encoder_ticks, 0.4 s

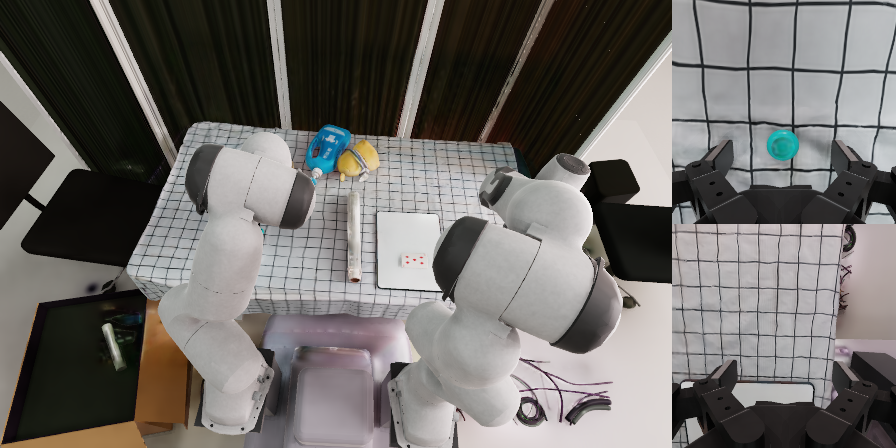R joints -50 -14 20 -148 6 135 7, 369 -462 208, 0 0 -100, -100 -5 0, 85. L joints -39 27 37 -141 -43 157 78, 456 292 15, -1 1 -100, -100 -5 1, 85. Camera -200 -8 1108, 54 3 -84, 9 -100 2
1483,1888,2277,363,2120,3581,2132,85,1604,2356,2471,445,1560,3831,2932,85

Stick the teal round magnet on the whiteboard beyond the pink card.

1483,1886,2278,362,2121,3581,2133,85,1603,2345,2473,438,1561,3830,2933,85
